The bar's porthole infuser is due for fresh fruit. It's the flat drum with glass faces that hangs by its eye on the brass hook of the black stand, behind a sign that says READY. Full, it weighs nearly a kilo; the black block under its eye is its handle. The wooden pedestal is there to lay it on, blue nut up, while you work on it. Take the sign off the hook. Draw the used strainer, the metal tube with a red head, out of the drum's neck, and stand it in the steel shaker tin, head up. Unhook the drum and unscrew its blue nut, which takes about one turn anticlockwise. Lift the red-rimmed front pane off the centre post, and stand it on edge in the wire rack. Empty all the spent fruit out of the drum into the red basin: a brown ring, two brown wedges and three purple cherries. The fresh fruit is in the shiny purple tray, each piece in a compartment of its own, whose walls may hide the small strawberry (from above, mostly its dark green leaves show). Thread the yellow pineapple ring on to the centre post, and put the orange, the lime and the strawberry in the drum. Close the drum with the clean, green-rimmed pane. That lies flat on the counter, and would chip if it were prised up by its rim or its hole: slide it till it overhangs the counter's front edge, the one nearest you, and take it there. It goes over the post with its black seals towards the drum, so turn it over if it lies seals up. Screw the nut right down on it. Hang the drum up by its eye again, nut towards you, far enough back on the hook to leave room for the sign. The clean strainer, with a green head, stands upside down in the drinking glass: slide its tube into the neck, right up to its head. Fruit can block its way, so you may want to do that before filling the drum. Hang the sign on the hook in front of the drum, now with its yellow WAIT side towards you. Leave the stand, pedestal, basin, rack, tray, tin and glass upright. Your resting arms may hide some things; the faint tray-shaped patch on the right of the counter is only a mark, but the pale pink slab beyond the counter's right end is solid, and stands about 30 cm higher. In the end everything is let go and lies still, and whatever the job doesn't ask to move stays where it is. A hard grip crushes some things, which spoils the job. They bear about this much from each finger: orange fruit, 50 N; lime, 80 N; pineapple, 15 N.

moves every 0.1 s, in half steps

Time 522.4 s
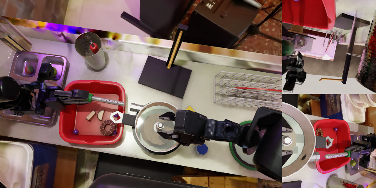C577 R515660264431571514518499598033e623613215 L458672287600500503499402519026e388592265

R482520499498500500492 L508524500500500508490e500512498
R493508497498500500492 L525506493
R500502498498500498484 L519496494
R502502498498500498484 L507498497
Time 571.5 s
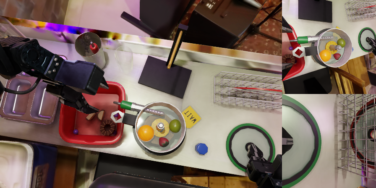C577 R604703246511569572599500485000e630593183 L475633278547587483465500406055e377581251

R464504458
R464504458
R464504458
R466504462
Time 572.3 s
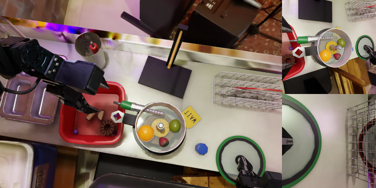C577 R594704235511569571599500485000e629596182 L475633278547587483465500406055e377581251

hold
R500488500
R501476504
R503456495503502506506
R499442484509504513506
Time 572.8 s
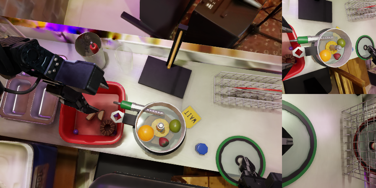C577 R593697235509568573599504484000e629593181 L475633278547587483465500406055e377581251

R494462448519514533508
R497488452516514530507
R492508424518518539505
R486494427531524555507
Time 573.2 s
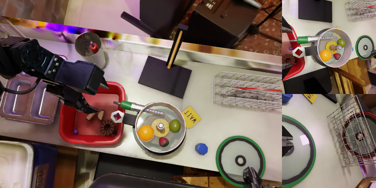C577 R593691226501554584590536476006e628598179 L475633278547587483465500406055e377581251

R484506405527522556506
R483508424520516543507
R486502438519516535500e471520434
R491500443519518535505e474510438
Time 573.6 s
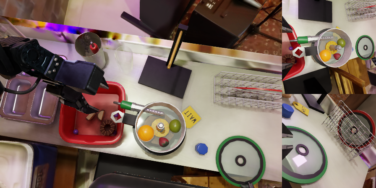C577 R591693215496541591574563475014e623609171 L475633278547587483465500406055e377581251

R491500445519520537500e475506446
R492510447526524550506e468510441
R492518449534530563505e459518435
R501536463545538577508e442540430
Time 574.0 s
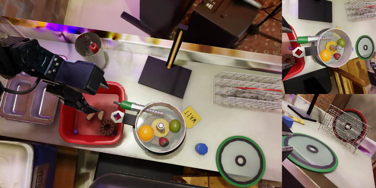C577 R588696207496525597546586479021e617612162 L475633278547587483465500406055e377581251

R512552475553546586506e424564431
R520550490546540569507e425568449
R518548497537532554500e431566468
R511528502517516523500
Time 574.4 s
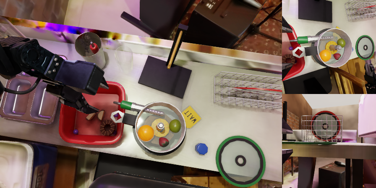C577 R589705204514501599500600499029e605623153 L475633278547587483465500406055e377581251

R505510505504504501500
R503500504
R503500504
R501498504
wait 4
R503498516500500500496
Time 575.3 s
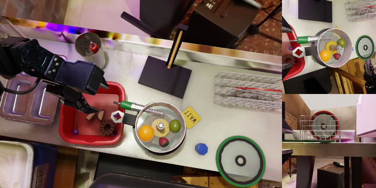C577 R589706205515500599500600500029e604624153 L475633278547587483465500406055e377581251

R506498529
R509498537500500500493
R509498537502500500494
R508498531502500500493e497500496
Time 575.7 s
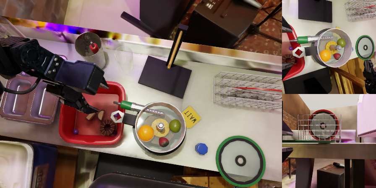C577 R591706212514499599500600501021e605624154 L475633278547587483465500406055e377581251

R505500528e495498493
R504500511498502500480
R500500502498500502481
R500502498500500500492
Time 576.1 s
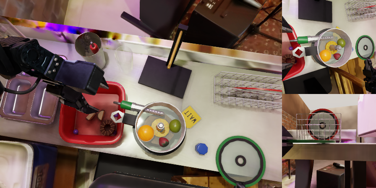C577 R591706214515500599500600500005e605624153 L475633278547587483465500406055e377581251

R500502498500500500495
R500500498500500500495
R500500500500500500495
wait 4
R500480500
R500460500
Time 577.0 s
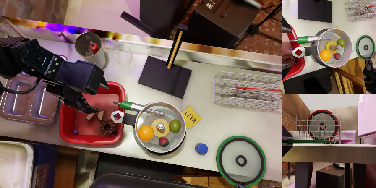C577 R591703215515499599500600501005e606622154 L475633278547587483465500406055e377581251

R492432512502488479495
R484412525505478460495
R474396546508466437495
R465388560511454419495e548448536
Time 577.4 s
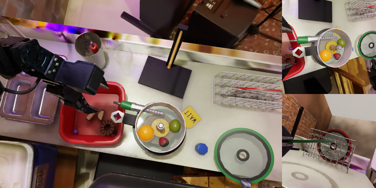C577 R586684222493493599537592509005e614613157 L475633278547587483465500406055e377581251

R463400560511460420495e542458539
R465416549512470426495
R465438539513480442495
R468452537517486450495
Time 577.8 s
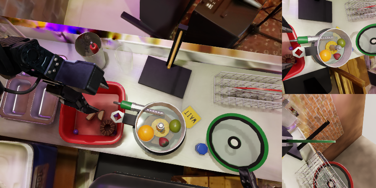C577 R578668232470494595572564527005e620608164 L475633278547587483465500406055e377581251

R468462533520494454495
R468468533522500453495e485504474
R455466539530506443495e462514442
R447468541537512436495
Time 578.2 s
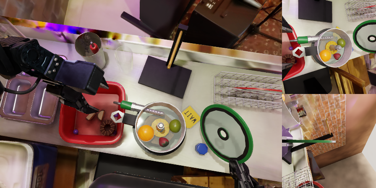C577 R567662239464489593588530537005e616611159 L475633278547587483465500406055e377581251

R430462552550518421495e411544405
R419452566560522411495e377566401
R424448570567518412495e374576428
R433448568567510416495e394576465
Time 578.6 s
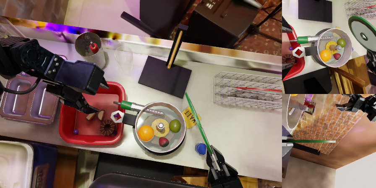C577 R548655249458475587586460531005e599622146 L475633278547587483465500406055e377581251

R456454557562492429495
R467460543555474439495
R475470531550460440495
R482476524546452440495
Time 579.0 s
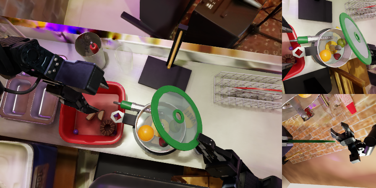C577 R539649255427472563551417522005e599630155 L475633278547587483465500406055e377581251

R484480523543448439495
R484478523543446439495
R486484521541452445495
R488492521538458452495
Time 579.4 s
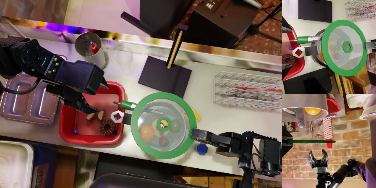C577 R536648257403497526505400506005e613629175 L475633278547587483465500406055e377581251

R493510516522476475495
R500522512509492492495
R499516504
R498500502
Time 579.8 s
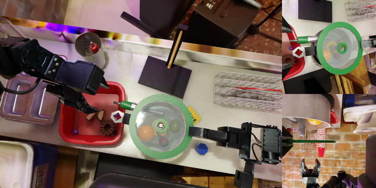C577 R535652259402504518496400500005e614630182 L475633278547587483465500406055e377581251

R500496500
hold
hold
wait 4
R502506502
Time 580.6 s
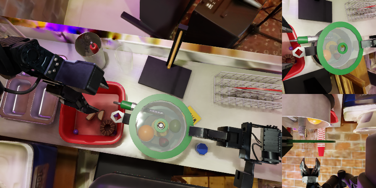C577 R535652259402503518497400500005e614631182 L475633278547587483465500406055e377581251

R504516501
R502524502
R500526500
R498526502
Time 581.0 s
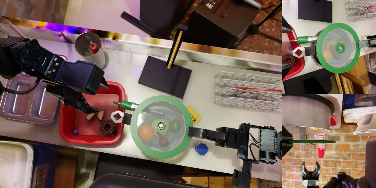C577 R536657259402503518497400500005e612633182 L475633278547587483465500406055e377581251

R498528502
R500530502
R500528502e501502506
R500516502500500502514e505496505
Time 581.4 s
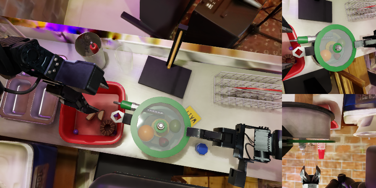C577 R536662259402502518498400500006e611635183 L475633278547587483465500406055e377581251

R500506500500500500513
R500502502500500498510
hold
hold
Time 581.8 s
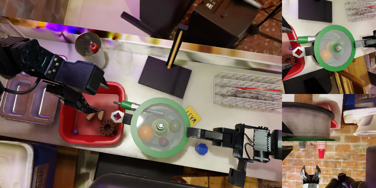C577 R536662259402501518499400500017e612634183 L475633278547587483465500406055e377581249

R502504500
R502504500
R520502496 L489508494490486490500
R538502495 L477516486482470479500
R549508501497498484505 L457530480471452467500
R552512506492494471505 L448538471464440458500
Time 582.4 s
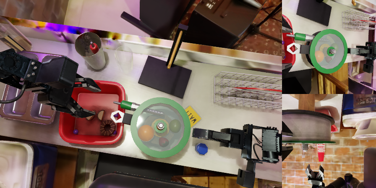C577 R543663258402508517492400502019e615629185 L470636275567573485489491401055e371585232

R547516524486486446515e556428561 L445544468459434457496
R540522537480482425512e556418593 L451546465459436457500
R540526529482482416517 L458548463457436457500
R538536517485484411511 L464550462457436455500
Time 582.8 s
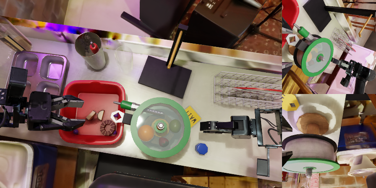C577 R550669262417556502445417512038e624617197 L462644269589545506525461411052e370589200

R534554487488492405512e520448529 L476552460457438455500
R529568462491498400507e515464503 L482556457456438453500
R520580425496502403508 L491556455456440453500e540526409
R510586404499504411505 L498556456456440451500e548538409
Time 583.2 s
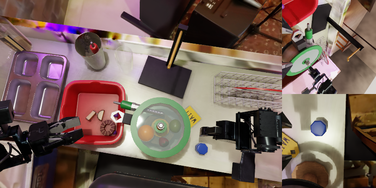C577 R558685256475597501405475517049e626612199 L459654261591519537539427443052e377592180

R498564413498502437505 L516546466460440451500
R485544434497502462500 L529546470458440451500
R492524469499502482500 L548540475458442449500
R487508484 L559536479458442449500
